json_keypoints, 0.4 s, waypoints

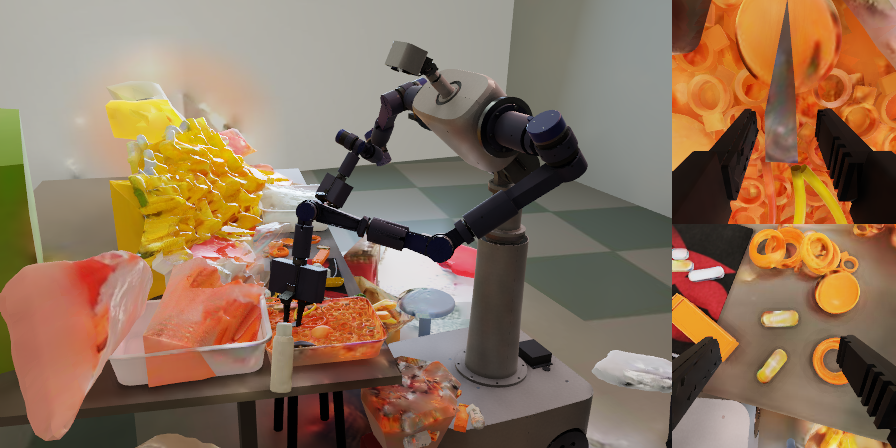R 341 -386 124, 55 5 -83, 9 -100 0, 63. L 621 223 73, 20 16 -97, 62 -78 0, 31. Camera 1009 1614 861, -32 -88 -34, -94 34 0
{"right": {"points": [274.7, -392.4, 224.0, 337.1, -344.9, 124.1, 344.4, -427.8, 123.9]}, "left": {"points": [597.0, 204.5, 188.9, 636.8, 203.2, 72.8, 604.8, 243.3, 72.7]}}

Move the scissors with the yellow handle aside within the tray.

{"right": {"points": [278.5, -393.1, 226.5, 341.7, -345.4, 127.1, 349.0, -429.0, 127.0]}, "left": {"points": [593.0, 204.2, 177.6, 625.0, 212.6, 61.6, 609.2, 232.7, 61.5]}}
